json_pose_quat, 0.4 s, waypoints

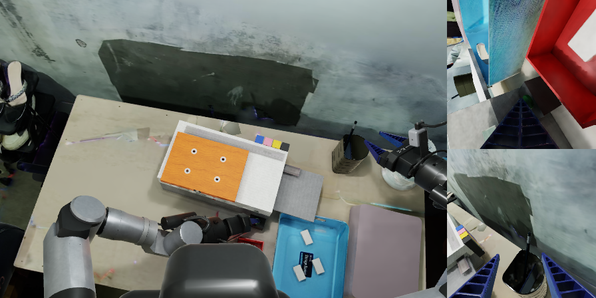R 488 -472 232, 76 53 -39, 49 -85 -19, 60. L 294 -149 48, 22 -80 -56, -15 54 -83, 0. Camera 76 -23 1221, 36 -2 -93, -2 -100 2
{"right": {"position": [0.488, -0.472, 0.232], "rotation": [0.220, -0.817, -0.163, -0.507], "gripper": 0.060}, "left": {"position": [0.294, -0.149, 0.048], "rotation": [0.063, -0.120, 0.876, -0.463], "gripper": 0.000}}

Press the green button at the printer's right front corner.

{"right": {"rotation": [0.221, -0.817, -0.163, -0.507]}, "left": {"position": [0.293, -0.146, 0.075], "rotation": [0.062, -0.121, 0.877, -0.461]}}
